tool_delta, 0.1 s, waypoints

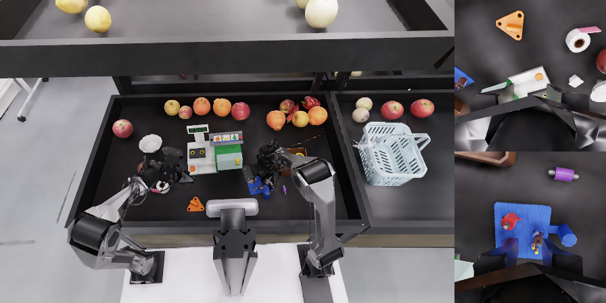R 134 1008 504, -1 100 2, 27 2 -96, 31. L -198 882 458, 14 91 38, -95 1 32, 49. Camera 1084, -2 84 54, 100 2 0

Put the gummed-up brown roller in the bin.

R495510504496500501499 L500500499500500500499
